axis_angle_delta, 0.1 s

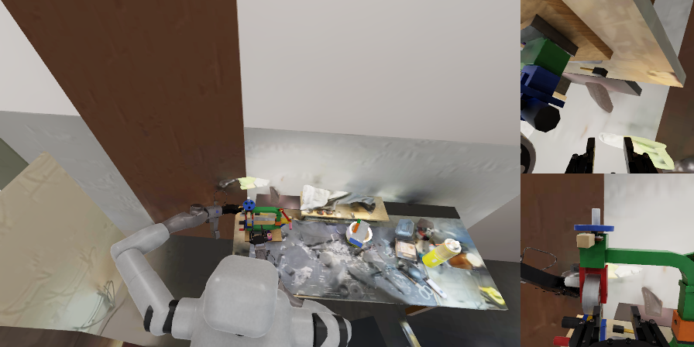R 427 -4 169, 97 21 9, 21 -98 2, 36. L 569 105 116, 54 -66 -53, 54 75 -37, 33. Camera -102 -39 1193, 65 4 -76, 8 -100 2

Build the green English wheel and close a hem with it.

right position: 0.0 0.0 0.0; rotation: -0.40 0.74 -0.54 0.1; gripper: 3.6
left position: 0.7 -1.0 -1.4; rotation: 0.60 -0.26 -0.76 9.2; gripper: 3.5
